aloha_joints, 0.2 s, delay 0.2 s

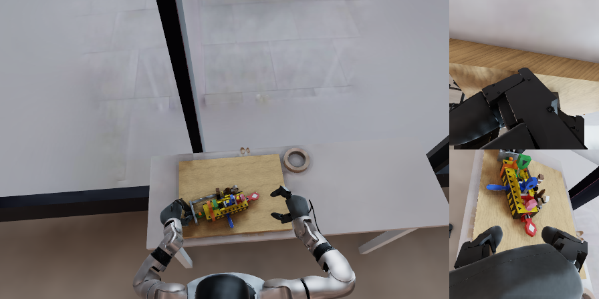R joints -20 -79 48 -6 31 -8 -29, 308 -181 149, 30 75 -60, 90 -1 43, 54, tips -14 43 129, -15 106 126, -47 34 57. L joints -21 39 -34 -11 2 59 9, 317 132 46, 19 -68 -71, 96 28 -1, 15, tips 23 67 119, 27 89 124, 51 33 44. Camera -41 -21 1173, 49 0 -87, -3 -100 -2
[-0.364, 0.678, -0.585, -0.191, 0.043, 1.025, 0.165, 0.16, 0.023, 0.067, 0.119, 0.027, 0.089, 0.124, 0.051, 0.033, 0.044, -0.352, -1.379, 0.845, -0.105, 0.550, -0.147, -0.508, 0.57, -0.014, 0.043, 0.129, -0.015, 0.106, 0.126, -0.047, 0.034, 0.057]

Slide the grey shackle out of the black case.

[-0.352, 0.697, -0.572, -0.192, 0.038, 1.000, 0.159, 0.00, 0.023, 0.067, 0.119, 0.027, 0.089, 0.124, 0.051, 0.033, 0.044, -0.352, -1.379, 0.845, -0.105, 0.550, -0.147, -0.508, 0.64, -0.014, 0.044, 0.129, -0.015, 0.106, 0.126, -0.047, 0.034, 0.057]
